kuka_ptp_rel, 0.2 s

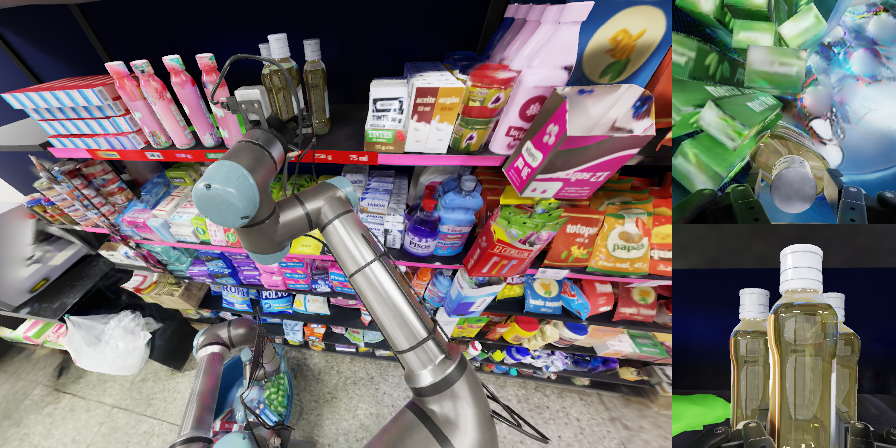R joints 132 -64 40 -155 -131 -180, 578 176 1610, 100 2 0, 2 -100 0, 52. L joints 117 18 81 -189 -90 3, 333 606 178, 0 0 -100, -41 91 0, 56. Camera 80 -16 1773, 69 16 -70, 15 -99 -8

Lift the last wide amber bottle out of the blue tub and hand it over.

R: PTP_REL {A1 -0.02, A2 -0.34, A3 1.19, A4 -0.85, A5 0.02, A6 0.00}
R: GRIP(12.5)
L: PTP_REL {A1 0.00, A2 0.00, A3 0.04, A4 -0.06, A5 0.00, A6 0.00}
L: GRIP(15.0)
